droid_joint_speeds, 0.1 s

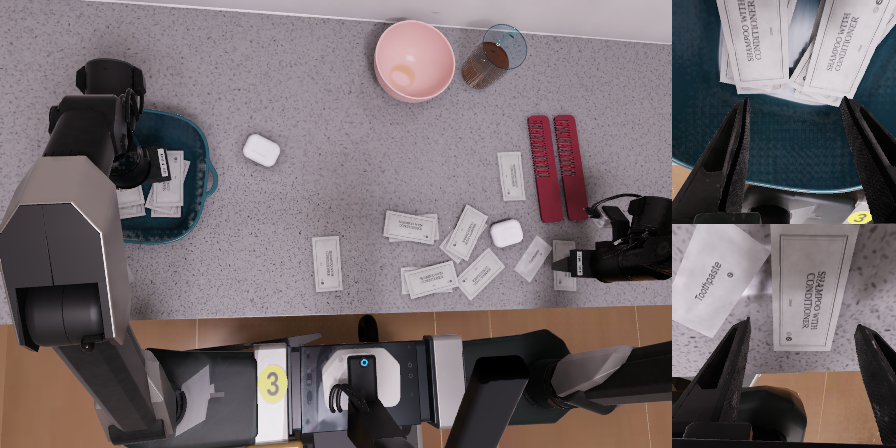R joints -21 96 -32 18 4 -17, 187 -397 38, 0 -1 -100, -6 -100 1, 63. L joints 3 112 -79 50 2 -7, 324 353 87, -2 3 -100, 19 -98 -3, 59. Camera 152 197 857, 14 -18 -97, -2 -98 18

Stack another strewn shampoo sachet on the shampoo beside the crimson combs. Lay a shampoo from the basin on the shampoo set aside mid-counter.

[-0.04, 0.04, 0.06, -0.09, 0.00, -0.04, 0.32, 0.11, 0.11, -0.03, -0.07, -0.01, 0.10, 0.37]
